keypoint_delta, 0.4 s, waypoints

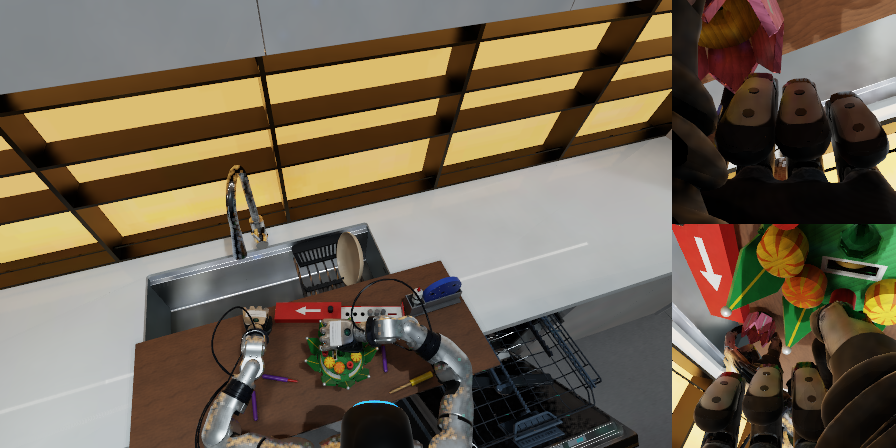R -15 875 313, -13 99 2, 99 13 4, 7, tips 15 -96 139, 11 -113 137, 12 -90 92, 28 -90 92, 44 -95 87. L -230 982 408, -17 99 -2, -7 0 100, 49, tips -11 82 139, -12 146 136, 0 97 84, 14 99 85, 28 102 82. Camera 1038, -1 78 63, 100 1 0

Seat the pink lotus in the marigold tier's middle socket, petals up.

R500500500495499500504500500t500500500i500500500m500500500 L500495500500501495500501504i500500500
